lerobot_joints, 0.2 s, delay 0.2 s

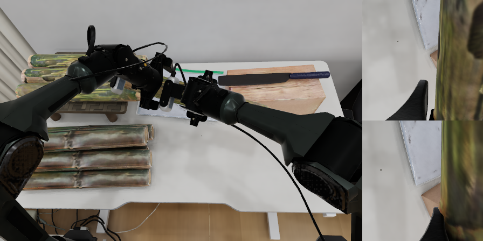R joints 48 120 -91 -35 49 -6, 397 -11 247, 52 -7 -85, 81 -28 52, 62. L joints -24 106 -81 -15 42 -81, 413 91 280, 32 -37 -87, 85 -30 44, 85. Camera 0 1 855, 47 7 -88, 3 -100 -6
{"right_j1.pos": 47.5, "right_j2.pos": 120.0, "right_j3.pos": -90.7, "right_j4.pos": -35.1, "right_j5.pos": 49.3, "right_j6.pos": -6.2, "right_grip.pos": 62, "left_j1.pos": -24.1, "left_j2.pos": 106.0, "left_j3.pos": -81.2, "left_j4.pos": -14.7, "left_j5.pos": 41.9, "left_j6.pos": -81.1, "left_grip.pos": 85}

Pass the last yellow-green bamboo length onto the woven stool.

{"right_j1.pos": 47.5, "right_j2.pos": 120.0, "right_j3.pos": -90.7, "right_j4.pos": -35.1, "right_j5.pos": 49.3, "right_j6.pos": -6.2, "right_grip.pos": 45, "left_j1.pos": -25.4, "left_j2.pos": 112.4, "left_j3.pos": -81.7, "left_j4.pos": -16.3, "left_j5.pos": 35.7, "left_j6.pos": -80.3, "left_grip.pos": 84}
